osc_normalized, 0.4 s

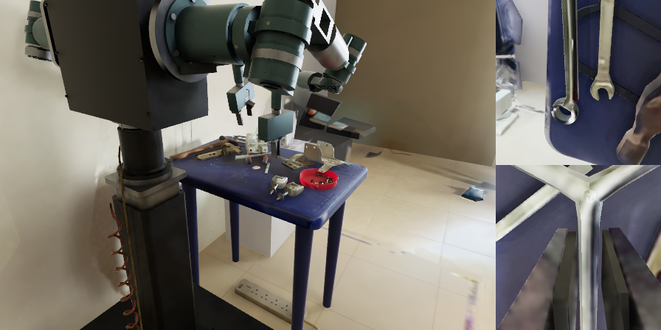R 526 -73 57, 1 -1 -100, 99 -14 1, 9. L 679 182 126, 27 4 -96, -96 -10 -28, 79. Camera -451 -650 488, 75 54 -39, 58 -81 0

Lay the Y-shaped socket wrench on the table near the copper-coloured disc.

[0.000, 0.003, 0.123, 0.000, 0.000, 0.000, 1.00, 0.000, 0.000, 0.000, 0.000, 0.000, 0.000, -1.00]
